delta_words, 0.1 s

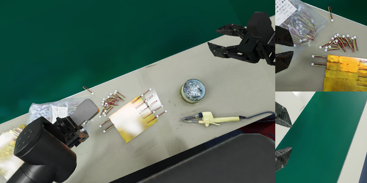R 243 806 310, -58 69 43, 57 -3 82, 46. L -193 926 20, 10 99 9, 66 0 -75, 12. Camera 995, 0 99 17, 100 0 0

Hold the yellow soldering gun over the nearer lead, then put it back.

R right 24 down 22 near 60 tipnear 2 ccw 9 tipright 5 close 1 L left 34 up 16 near 11 tipaway 2 tipright 1 close 1
